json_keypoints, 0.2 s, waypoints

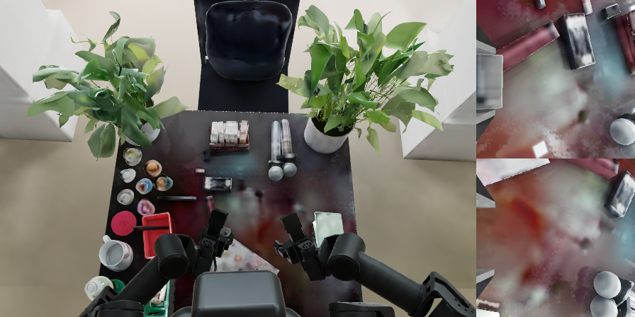R 274 -161 114, 42 21 -88, 45 -89 0, 64. L 303 59 84, 51 -17 -84, -34 -94 -1, 58. Camera 68 -10 1328, 37 1 -93, 0 -100 -1
{"right": {"points": [223.2, -186.0, 219.5, 254.8, -123.3, 113.5, 292.6, -198.4, 113.7]}, "left": {"points": [242.4, 79.5, 185.7, 289.8, 21.9, 84.0, 316.4, 95.4, 84.7]}}

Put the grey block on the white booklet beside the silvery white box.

{"right": {"points": [223.5, -186.2, 219.6, 254.8, -123.0, 113.7, 293.1, -198.9, 113.8]}, "left": {"points": [194.6, 61.0, 176.2, 245.1, 17.6, 74.5, 260.4, 52.1, 74.4]}}
